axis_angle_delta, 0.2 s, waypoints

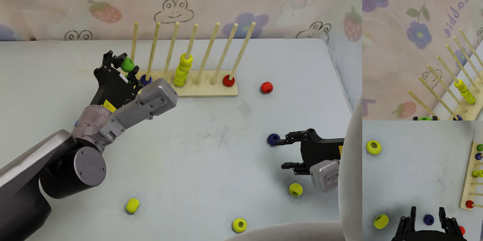R 339 -173 94, 30 59 -75, 80 28 54, 42. L 478 149 186, 91 -36 -22, -42 -69 -60, 26. Camera 0 204 860, 47 -19 -86, -9 -98 16

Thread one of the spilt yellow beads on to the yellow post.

right position: -1.3 -1.3 -0.8; rotation: -0.79 0.17 0.59 9.4; gripper: 4.3
left position: 0.5 -0.4 0.7; rotation: -0.33 -0.93 0.16 3.2; gripper: 2.0
